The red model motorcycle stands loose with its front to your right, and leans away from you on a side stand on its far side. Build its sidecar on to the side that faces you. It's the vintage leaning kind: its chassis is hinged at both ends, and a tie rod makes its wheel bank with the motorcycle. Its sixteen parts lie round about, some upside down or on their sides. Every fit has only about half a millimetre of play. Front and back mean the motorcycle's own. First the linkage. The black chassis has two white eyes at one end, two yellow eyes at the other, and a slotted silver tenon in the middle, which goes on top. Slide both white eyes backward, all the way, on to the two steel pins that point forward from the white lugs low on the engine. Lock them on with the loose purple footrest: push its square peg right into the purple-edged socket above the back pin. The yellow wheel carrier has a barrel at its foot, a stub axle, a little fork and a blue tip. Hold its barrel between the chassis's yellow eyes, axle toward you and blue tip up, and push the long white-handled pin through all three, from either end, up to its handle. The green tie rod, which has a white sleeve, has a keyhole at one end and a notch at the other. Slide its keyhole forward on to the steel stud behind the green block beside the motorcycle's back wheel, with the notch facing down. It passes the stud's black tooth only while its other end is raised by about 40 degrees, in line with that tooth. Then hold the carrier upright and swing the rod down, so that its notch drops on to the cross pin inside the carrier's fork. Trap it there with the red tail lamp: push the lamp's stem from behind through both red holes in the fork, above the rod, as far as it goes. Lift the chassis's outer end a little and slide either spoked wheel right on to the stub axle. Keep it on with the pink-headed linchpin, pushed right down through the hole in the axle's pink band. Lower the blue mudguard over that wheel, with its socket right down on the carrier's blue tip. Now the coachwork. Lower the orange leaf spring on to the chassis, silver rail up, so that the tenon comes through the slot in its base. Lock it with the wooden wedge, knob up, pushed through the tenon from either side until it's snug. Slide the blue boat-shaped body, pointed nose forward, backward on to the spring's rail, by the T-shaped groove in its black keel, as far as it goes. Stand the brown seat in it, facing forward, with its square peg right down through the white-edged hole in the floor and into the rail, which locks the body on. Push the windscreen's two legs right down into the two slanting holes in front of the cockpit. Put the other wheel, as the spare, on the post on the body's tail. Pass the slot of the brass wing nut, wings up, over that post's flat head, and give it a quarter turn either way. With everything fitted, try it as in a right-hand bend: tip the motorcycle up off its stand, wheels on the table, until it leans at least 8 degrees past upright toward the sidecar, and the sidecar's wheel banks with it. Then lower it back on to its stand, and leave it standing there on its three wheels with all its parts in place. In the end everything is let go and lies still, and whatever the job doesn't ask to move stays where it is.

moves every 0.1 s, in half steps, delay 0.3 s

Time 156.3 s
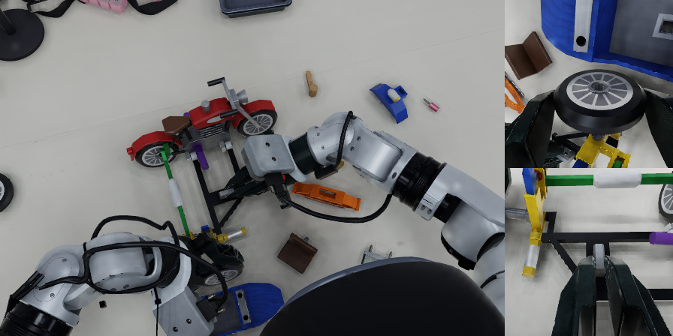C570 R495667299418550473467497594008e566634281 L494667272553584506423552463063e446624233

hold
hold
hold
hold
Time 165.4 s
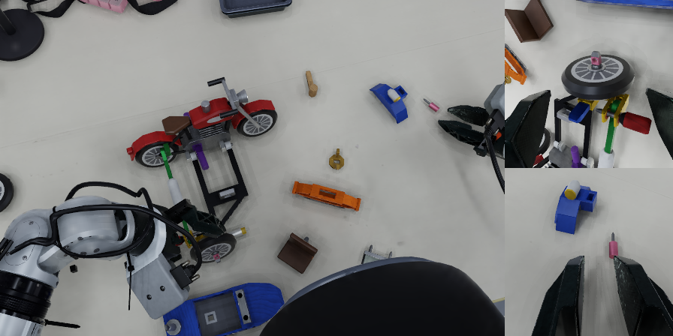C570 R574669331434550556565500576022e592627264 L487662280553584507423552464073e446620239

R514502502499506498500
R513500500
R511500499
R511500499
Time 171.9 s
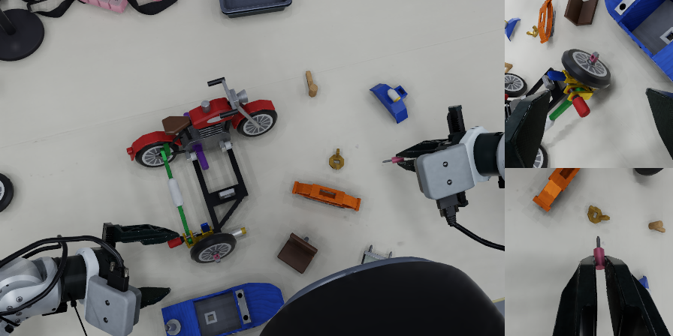C570 R550656307439576523470451582007e600605259 L479659273581555523483559421073e444618225

R454496465516468474493
R457500464516468474493
R455504461514468473493
R457506462514468473493
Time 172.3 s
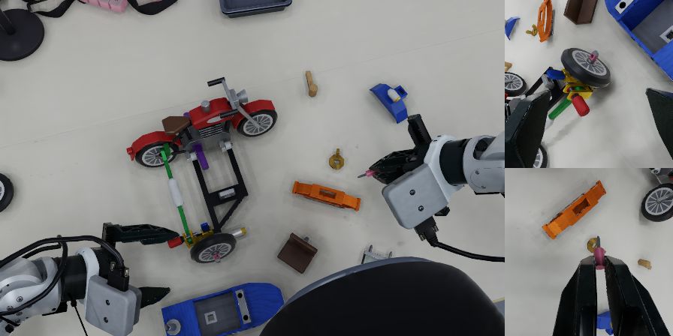C570 R541653301445581519446448566007e599603262 L479659274580555523483559421073e444618225

R457506464514470473493
R460506465515470471493
R458506466515470471493
R459506469515470471493
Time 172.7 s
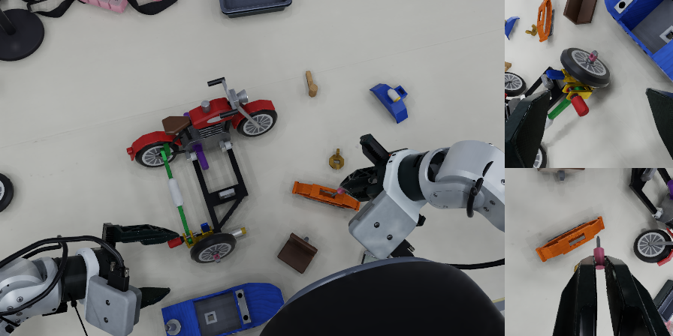C570 R531651295453587517426451546007e595609269 L479659273580555523483559421073e444618225

R459508469514470473493
R459508471514470473493
R458508473514470473493
R459508477516470474493
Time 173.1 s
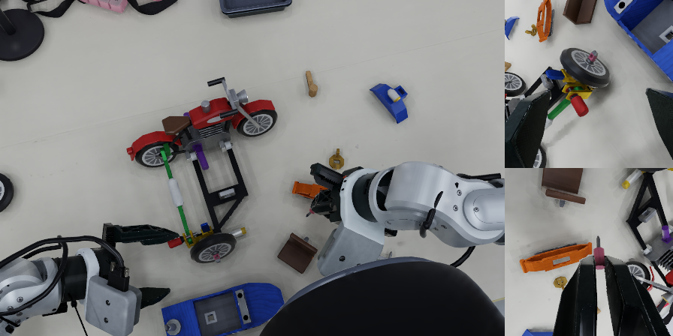C570 R522651289463592517411460524007e585616280 L479659273580555523483558421073e444618225

R460508482516470474493e411470540
R458508481516470474493e409454533
R460512480514470473493
R461516476510470474493
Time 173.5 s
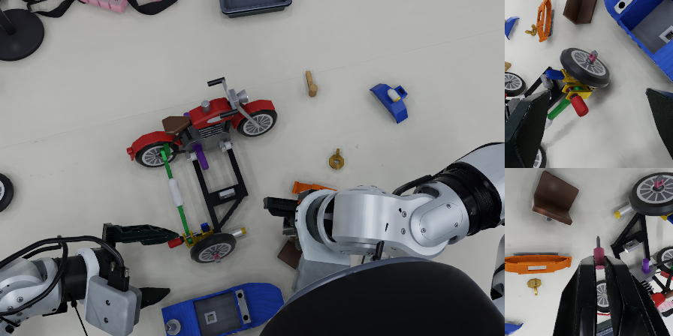C570 R514651284474594519404473500007e569617289 L479659273580555523483558421073e444618225

R463514485514470473493
R460510486516468474493
R455516489510478480493
R455518491505488489493e441474488
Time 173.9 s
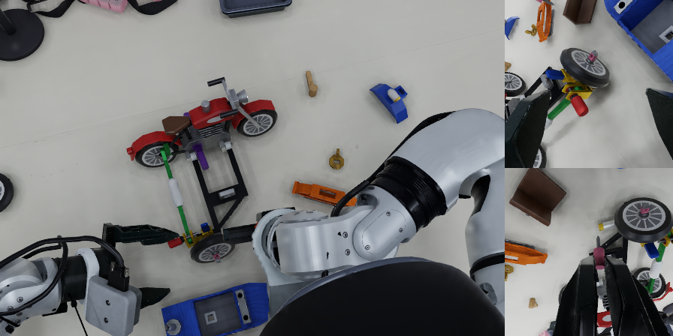C570 R507652281484595525403489478007e554611293 L479659273580555523483558421073e444618225

R456516493501496496493e450474487
R464512495501498498493
R475510494
R477508499
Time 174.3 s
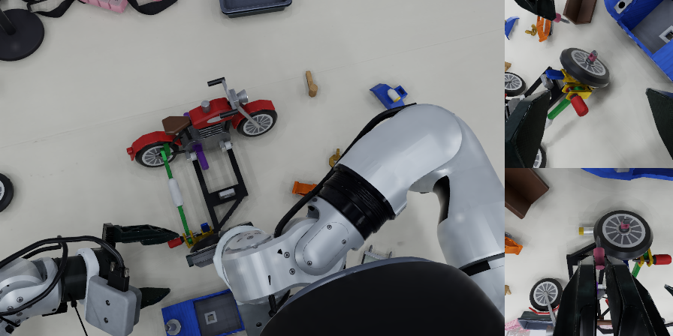C570 R499655279490595530407502464007e542607292 L479659273580555523483558421073e444618225

R479508502e480476492
R479508500e478472491
R483510501
R484514499
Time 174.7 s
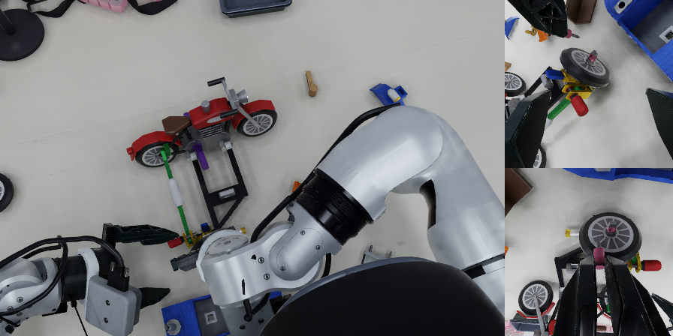C570 R496657278491595529407503463007e537604290 L479659273580555523483558421073e444618225

R480510502
R483506501e486488492
R488502498e487486494
R492498498
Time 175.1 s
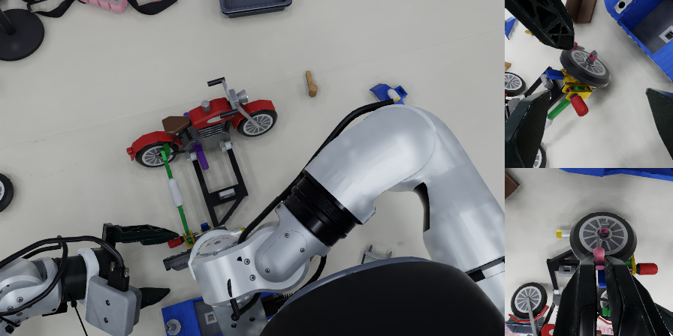C570 R493659279492595529407503463007e535601289 L479659273580555523483558421073e444618225

R493498496
R492496498
R492496498
R492496498
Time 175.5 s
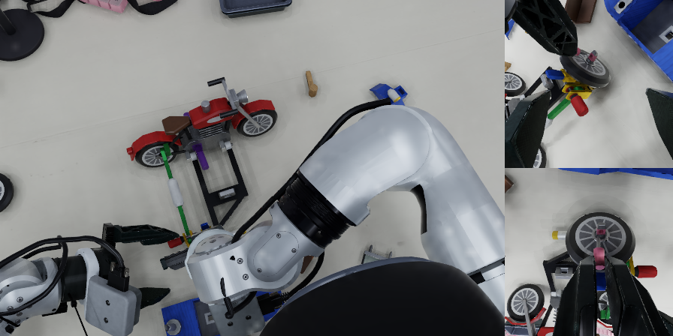C570 R493660279492595529407503463007e533600289 L479659273580555523483558421073e444618225

R494496500
R496496499
hold
hold
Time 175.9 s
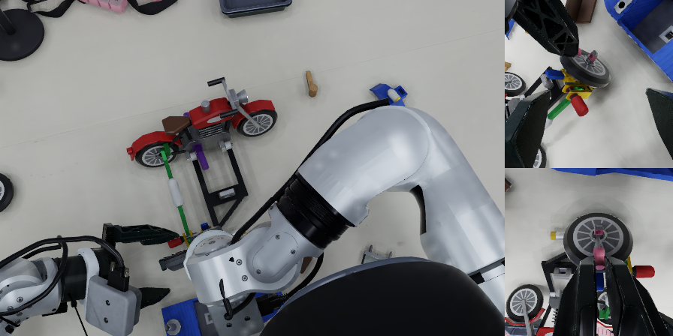C570 R492660279491595529407503463007e533600289 L479659273580555523483558421073e444618225

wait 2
R502502501
R504506501500496500493
R504508501
R504510499
R502508499
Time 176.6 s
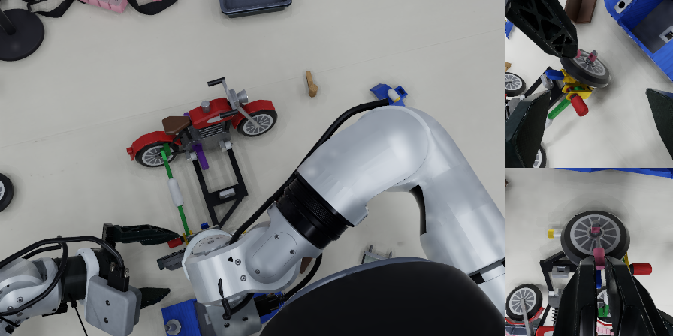C570 R492660279490595529407502464007e533600289 L479659273580555523483558421073e444618225

R502506499
R502506499
R502504499
R502504499
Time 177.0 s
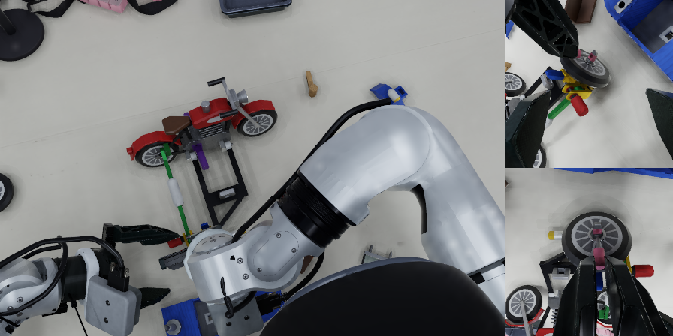C570 R492660279490595529407502463007e533600289 L479659273580555523483558421073e444618225

hold
hold
hold
hold
hold
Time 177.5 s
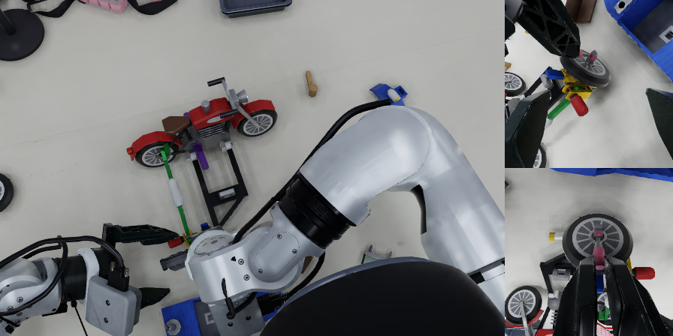C570 R492661279490595529407502462007e533601289 L479659273580555523483558421073e444618225

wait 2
R500502500
hold
R500502500
R500502500
R500504500
R500504500e495492496
R500504500e495492496
hold
R502506499
R502506499
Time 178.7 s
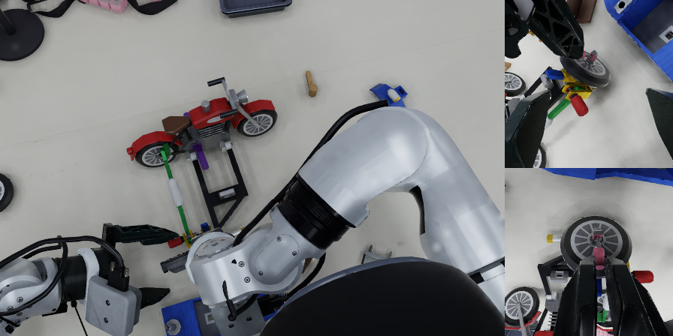C570 R492661279489595529408502461007e533601289 L479659273580555523483558421073e444618225

R502504499
hold
hold
hold
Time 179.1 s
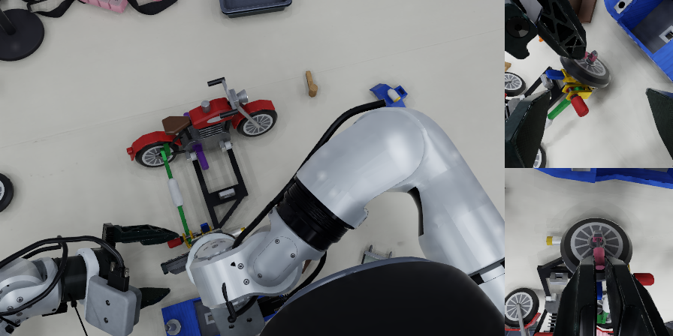C570 R492662278490595529408502461007e533600288 L479659273580555523483558421073e444618225

R502506499
R501512498
R501514498
R501514498
R501508498
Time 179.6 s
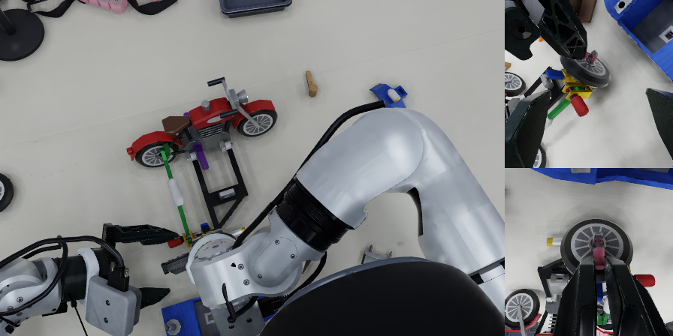C570 R492663278490595529408502462007e532600288 L479659273580555523483558421073e444618225

R500504500
hold
hold
hold
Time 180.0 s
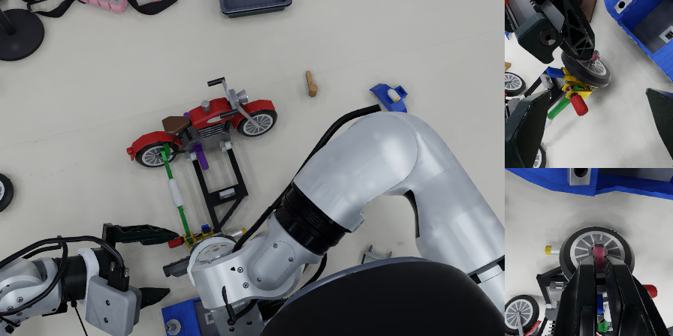C570 R492664278490595529408502462007e532602288 L479659273580555523483558421073e444618225

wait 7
R502502499501502498514
R502502499501500498511
R500500500500500500508
R497496503
R497496503
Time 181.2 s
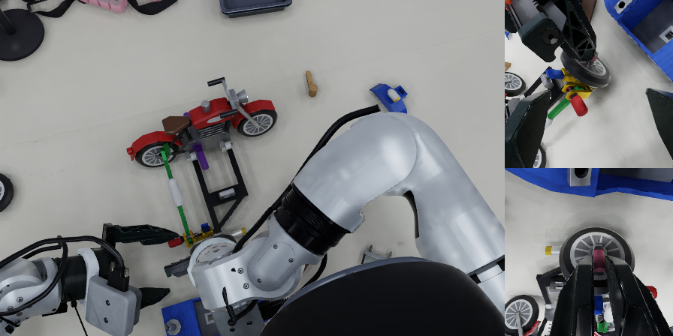C570 R493665277491595529408502461013e532602288 L479659273580555523483558421073e444618225

R498496501
R498496501
R498496501
R498498501
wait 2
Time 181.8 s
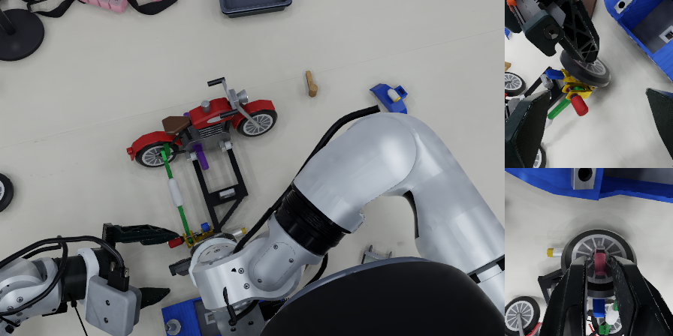C570 R493665278491595529408503462017e532602288 L479659273580555523483558421073e444618225

R500470492500500500532
R503442482500500500532
R508446481493514508518
R511468484487526517500
R513480498483534522500
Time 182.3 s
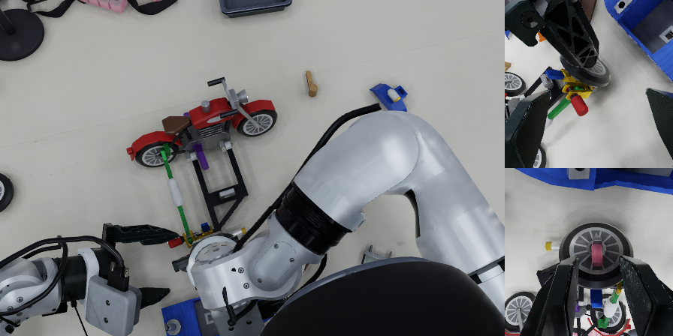C570 R492662278489595530408502462038e532601288 L479659273580555523483558421073e444618225

R514482502485536523500
R515482507484536525500
R519484508484534525500
R521484513486534527500
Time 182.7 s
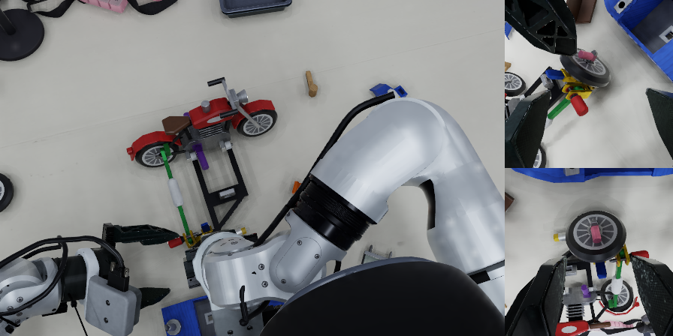C570 R494655277484595527403491477048e536599290 L479659273580555523483558421073e444618225

R523482515488534528500
R527482521488534528500
R529482521486534527500
R532484524488534528500
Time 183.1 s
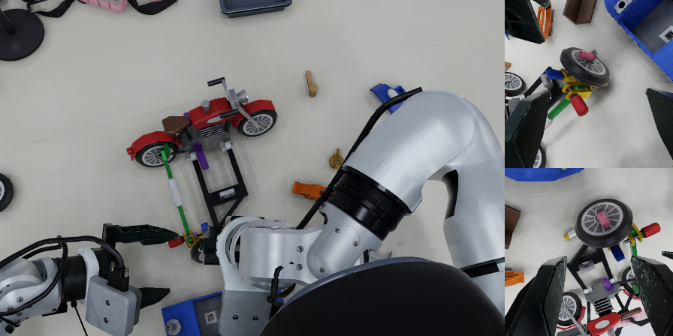C570 R498653279476594523403475501048e544601292 L479659273580555523483558421073e444618225

R533484522488532528500
R536484527488532528500
R537484530488532528500
R537486530488530528500
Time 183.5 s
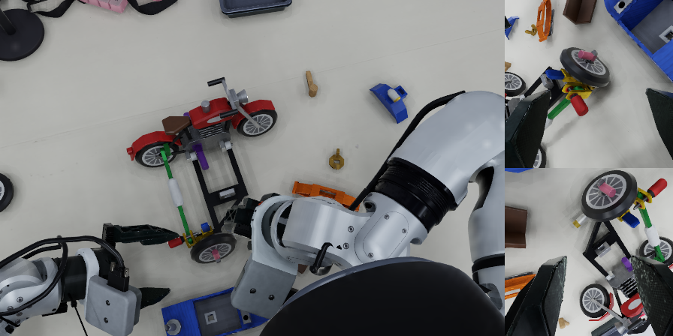C570 R504650284467592522411462525048e555605294 L479659273580555523483558421073e444618225

R539486529488528528500
R541488531488528528500
R538484532489528528500
R538486534489528528500
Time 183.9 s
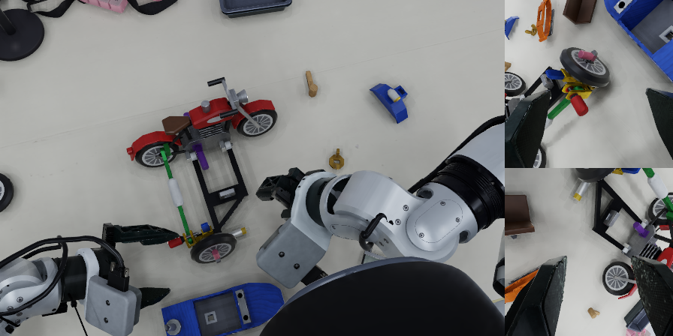C570 R512649291458588524427452548048e571609290 L479659273580555523483558421073e444618225

R539486537489530528500
R542486542489532530500
R541486544491532531500
R541486544491532531500e538510443
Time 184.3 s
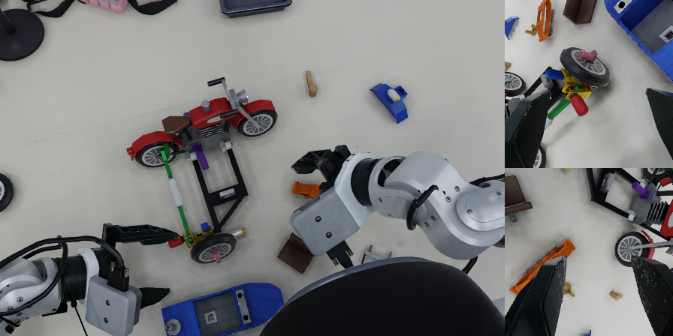C570 R521648297451583527446447566048e586613281 L479659273580555523483558421073e444618225

R541486546491532531500e530512448
R542488548491532529500
R546490549491532529500
R546496547489534528500
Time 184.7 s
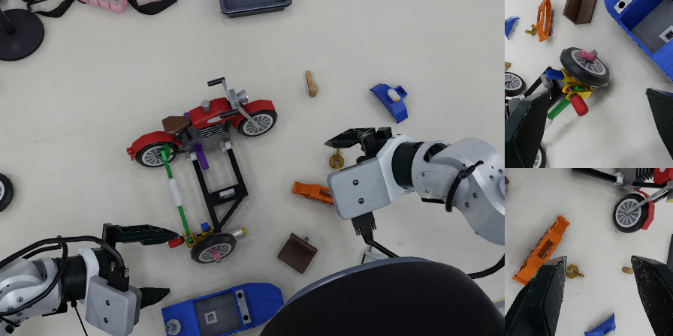C570 R529648304444577532471446579048e595614270 L479659273580555523483558421073e444618225

R545500545489534530500
R544504542489534528500
R544508540488534528500
R544510540486534527500
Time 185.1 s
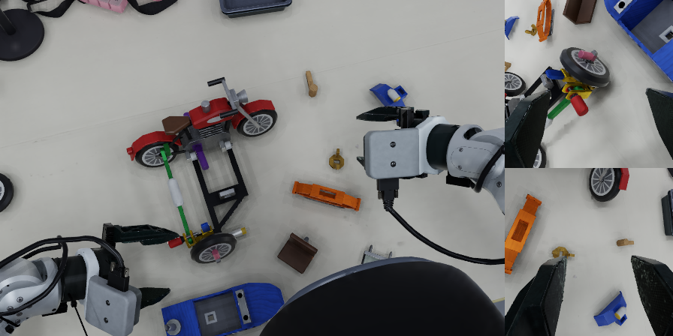C570 R538648313440570540497449586048e598617263 L479659273580555523483558421073e444618225

R543514538486536527500
R542520535486536527500
R540524533486536527500
R538526532486536527500
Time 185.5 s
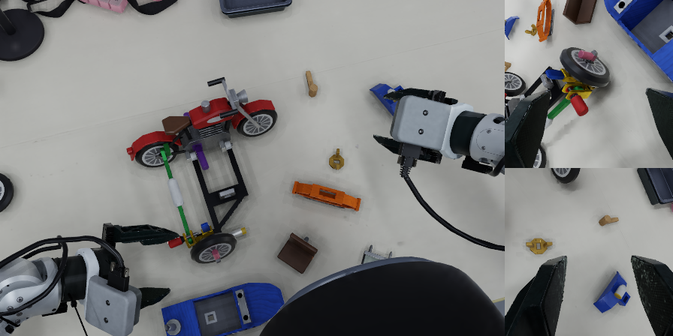C570 R545649321439563548524456587048e597621260 L479659273580555523483558421073e444618225

R534526531486536527500
R531528528486534527500
R528532525486534527500
R522536523485536529500
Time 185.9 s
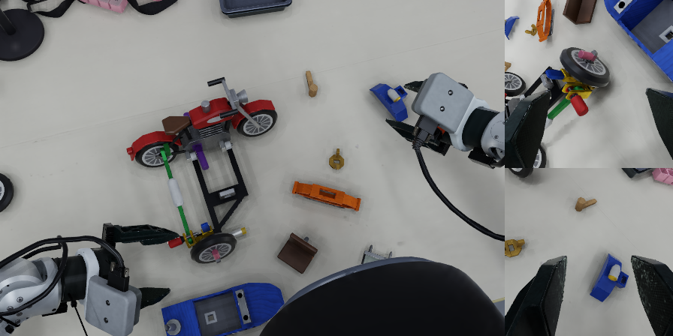C570 R552653328441557557549469581048e595627258 L479659273580555523483558421073e444618225

R520536523486536527500
R516536517486532525500
R511534512487526521500
R506528508490520518500
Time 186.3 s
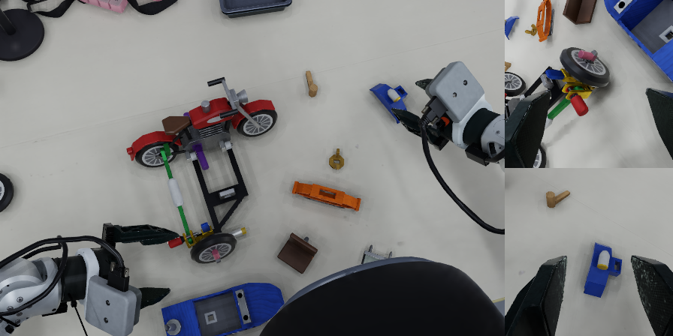C570 R557659333446553565570485570048e591632259 L479659273580555523483558421073e444618225

R503522505495512511500
R499518502496506505500
R496516501
R494516500499500502500
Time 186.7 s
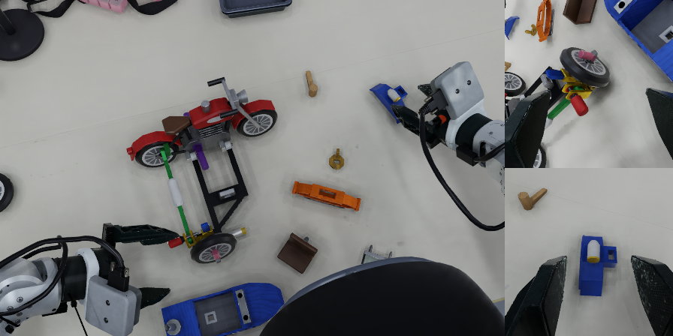C570 R559664336451552570581498559048e588636259 L479659273580555523483558421073e444618225

R492518500
R492516500499500502500
R492512498
R493506496
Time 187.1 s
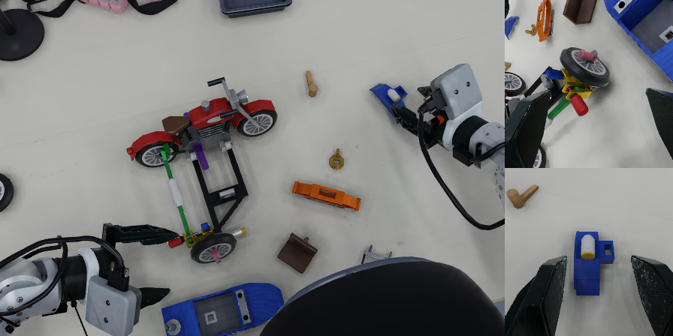C570 R560667337452551571583500556048e586637259 L479659273580555523483558421073e444618225

R493502496
R493500496
R491502495
R491502495
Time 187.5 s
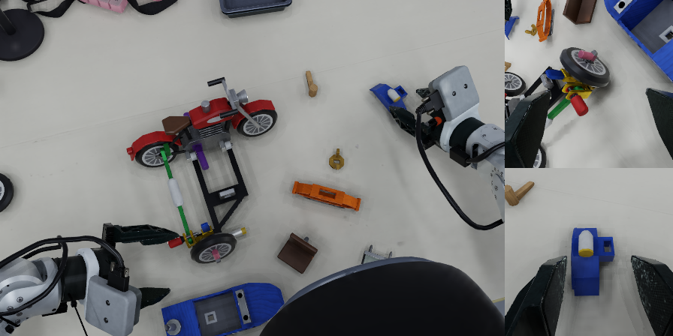C570 R560669337453551572584501555048e586638260 L479659273580555523483558421073e444618225

R493500496
R497500497
hold
hold
hold
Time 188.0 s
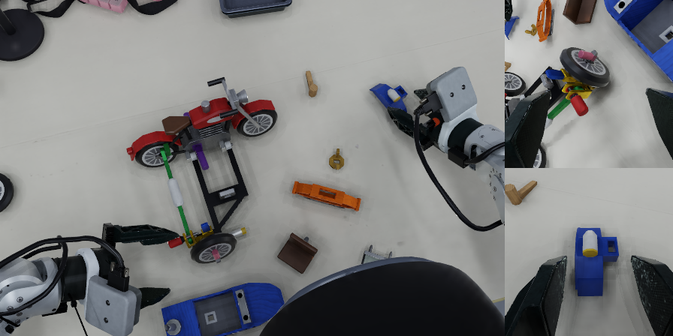C570 R559669337452551571583501556048e586638259 L479659273580555523483558421073e444618225

R494506507
R489510516
R488514519
R495512511
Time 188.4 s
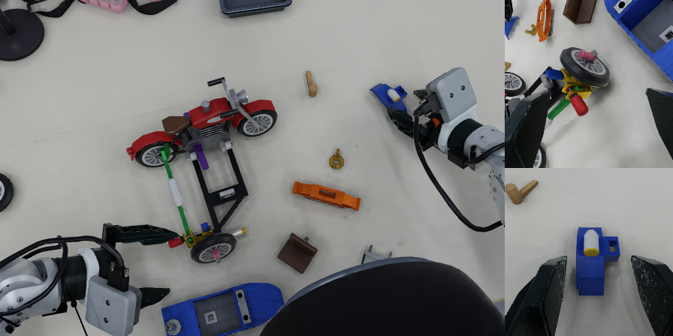C570 R559669337452551571583501556048e585638260 L479659273580555523483558421073e444618225

R496512507
R495510509
R492510514
R492510514
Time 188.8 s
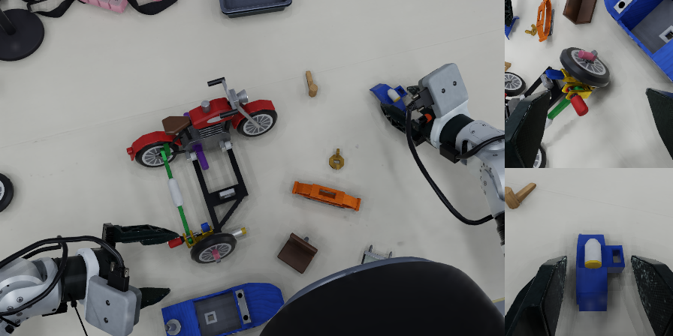C570 R557670339451551571583501556048e584638262 L479659273580555523483558421073e444618225

R490510512
R494508507
R497506503
hold
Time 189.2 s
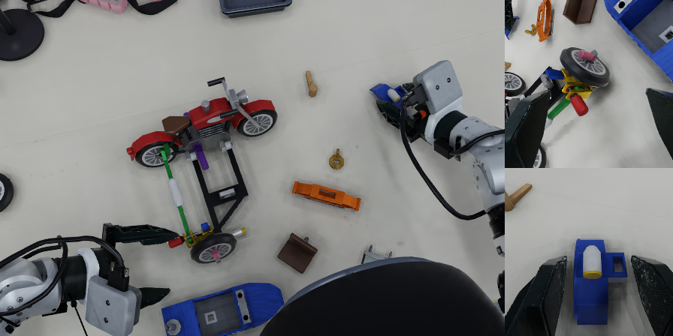C570 R556672342452551571583501555048e582639264 L479659273580555523483558421073e444618225

hold
hold
hold
hold
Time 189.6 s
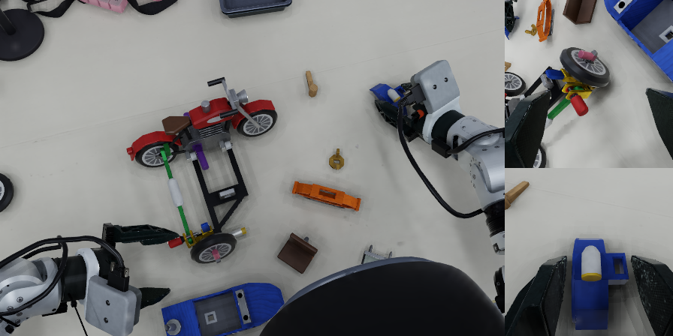C570 R556673342452551571583501555048e581639265 L479659273580555523483558421073e444618225

R498498499500500500474
R500500500500500500474
R500498500500500500485
R500500500500500500489
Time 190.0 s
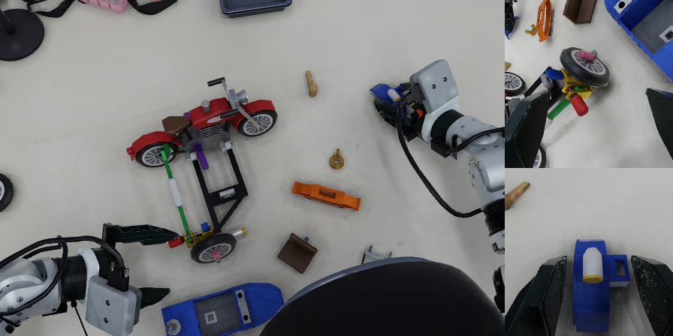C570 R555673342452551571583501556042e581639265 L479659273580555523483558421073e444618225

R500500500500500500489
R500500500500500500489
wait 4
R500480500 L499498502499488489500
R500460500 L499494502500476479500
R493446494498484501490 L498490506502466473500
R485446487495470503490 L497484510504464472500
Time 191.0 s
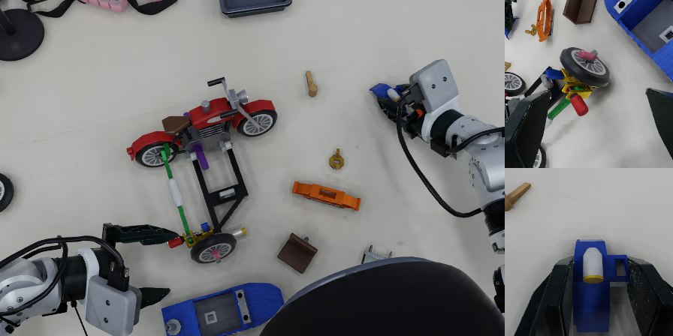C570 R555672342452551571583501556034e582638265 L479660273580555524484558420073e444618224

R467450471493460504490 L499482510504464472500
R448454457492456506490 L497482511504464472500
R458472465494470505490 L497486510503476482500
R455474463497474503490 L499488510505480485500
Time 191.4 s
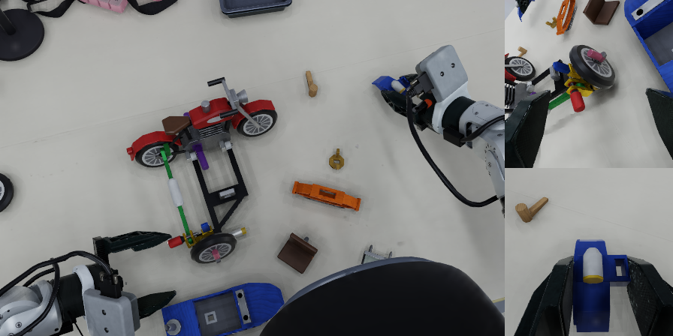C570 R554664341445553564576501565034e585635266 L479659273582542539508558419073e444618220

R446474457495472503490 L500490506503478482500
R442474451495470503490 L501492504502476480500
R440478449493472502490 L502492507502478480500
R438478448495472503490 L503492509503478482500
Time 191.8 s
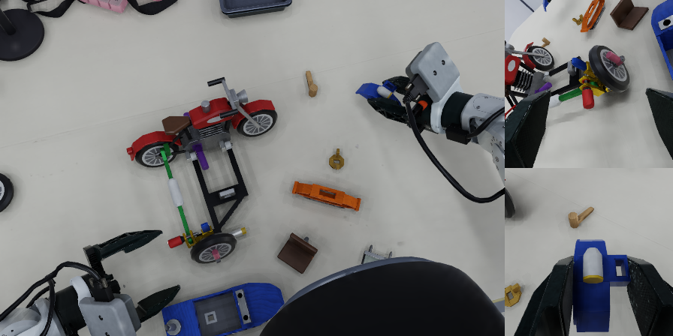C570 R546659334432553551562504579034e587632267 L479657274579532553528557423073e445619216

R435476445495472503490 L502494507501476482500
R457484462497480503490 L503494503502484488500
R457486462497482503490 L504498501502494494500
R451488456495480503490 L504498501
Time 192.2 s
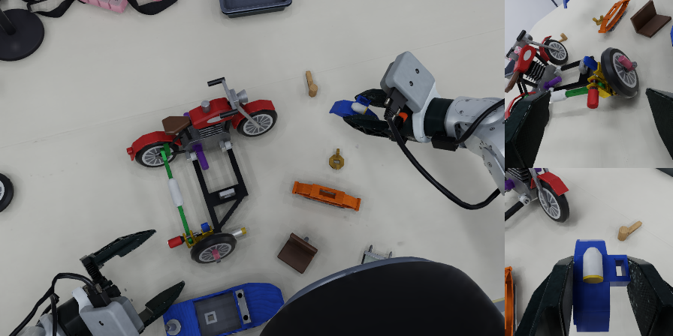C570 R535655325424554536547507588034e587631268 L478656275573523564545554429073e446620213

R435484445495476503490 L502502499
R455490461496484501490
R456494460496482501490
R451494456496480501490 L505500497
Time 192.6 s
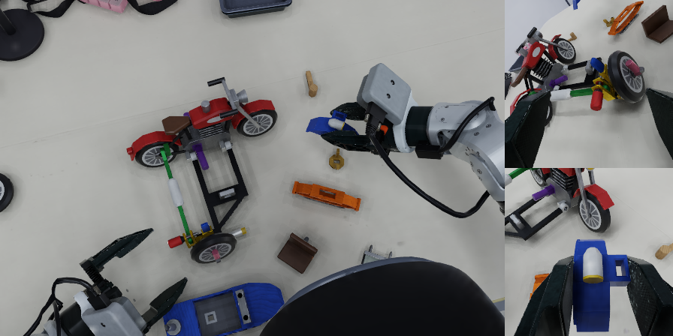C570 R526652318420554525535508593034e586631269 L479656276571520568551552432073e446620212

R437490446495476503490 L502500499
R458494460496484501490
R458498460494482500490
R451498454494480500490
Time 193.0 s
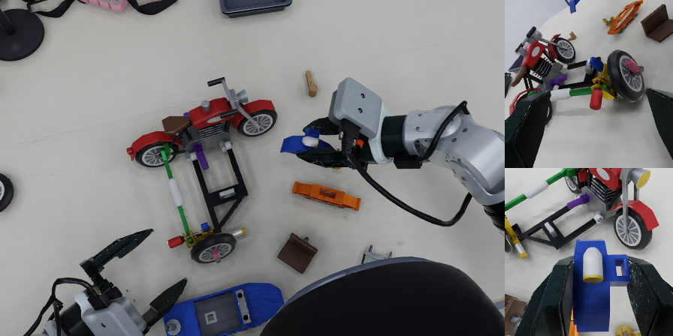C570 R517651310417554514523510597034e584632271 L479656276571520568551552432073e446620212

R438496444493474502490
R458500458494482500490
R458502460496480501490
R449504453494476500490
